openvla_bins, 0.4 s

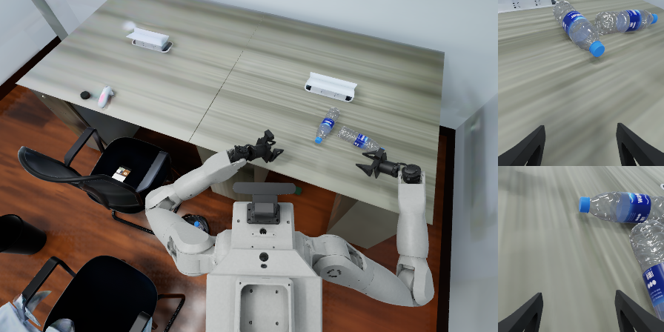R 517 -28 1207, -69 -30 66, 58 -78 25, 60. L 134 -88 1231, 82 -21 54, 52 69 -51, 60. Camera 1142, -2 -47 -88

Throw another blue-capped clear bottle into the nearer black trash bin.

166 119 133 120 124 132 171 166 119 133 124 119 115 172
